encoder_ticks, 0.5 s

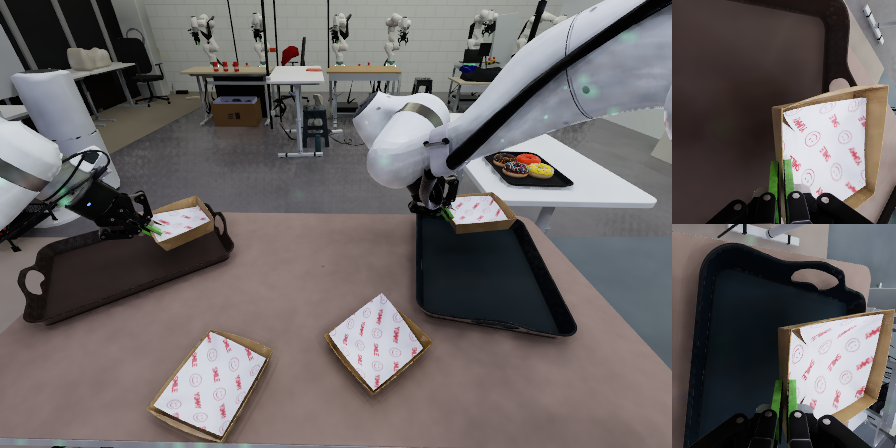R joints 3 33 27 -88 -50 95 42, 642 -304 91, 3 -64 -77, 3 -77 64, 8. L joints -35 3 41 -133 -56 142 14, 575 394 83, 34 -45 -83, 50 -66 56, 7. Camera 12 -30 493, 82 0 -57, 0 -100 0
2085,2424,2352,1050,1475,3128,2526,8,1647,2086,2514,533,1414,3658,2204,7

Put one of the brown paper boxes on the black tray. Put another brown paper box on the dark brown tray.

2100,2505,2313,1182,1513,3054,2559,8,1673,2172,2508,569,1319,3630,2290,7
